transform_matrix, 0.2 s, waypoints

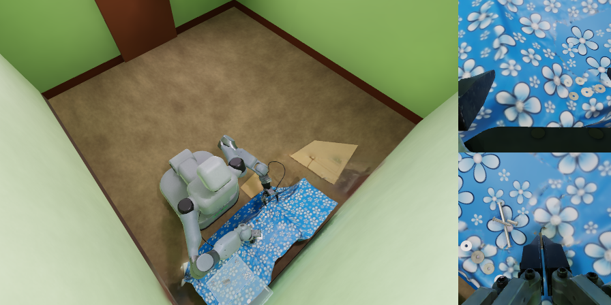R 389 49 87, 23 25 -94, 74 -68 0, 3. L 295 320 108, 77 -26 -59, -29 -96 4, 101. Camera 440 -253 1860, -36 31 -88, 66 76 0
right matrix: 0.638 0.735 0.229 0.389 0.690 -0.678 0.254 0.049 0.342 -0.004 -0.940 0.087; gripper: 0.003
left matrix: 0.575 -0.286 0.767 0.295 -0.135 -0.957 -0.256 0.320 0.807 0.043 -0.589 0.108; gripper: 0.101

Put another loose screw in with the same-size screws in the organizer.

right matrix: 0.636 0.736 0.231 0.392 0.692 -0.677 0.250 0.013 0.340 0.001 -0.940 0.095; gripper: 0.001
